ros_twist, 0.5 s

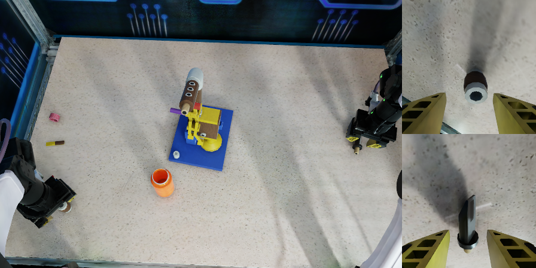R 406 -408 29, -8 1 -100, -33 -94 2, 39. L 185 389 48, -2 -1 -100, 78 -63 -1, 50. Camera 34 34 826, 43 1 -90, 4 -100 1

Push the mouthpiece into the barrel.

right_twist: {linear: {x: 0.001, y: -0.001, z: -0.001}, angular: {x: 0.00, y: 0.00, z: 0.00}}
right_gripper: {position: 0.039}
left_twist: {linear: {x: 0.001, y: 0.000, z: -0.002}, angular: {x: 0.00, y: 0.00, z: -0.01}}
left_gripper: {position: 0.050}
